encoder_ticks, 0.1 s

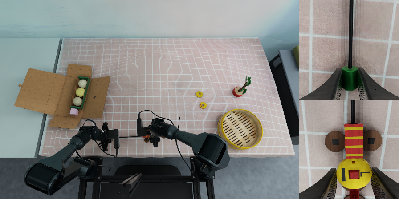R joints 56 100 -54 2 45 -37, 163 -38 28, 1 6 -100, 100 6 1, 41. L joints -20 74 -22 -22 36 84, 148 197 22, 2 -22 -98, -100 -6 0, 19. Camera 6 -21 1016, 35 0 -94, 0 -100 0
2685,3186,1431,2072,2558,1626,41,1824,2887,1801,1800,2459,3000,19

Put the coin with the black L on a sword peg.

2685,3196,1435,2072,2554,1629,28,1821,2884,1800,1814,2468,2986,5
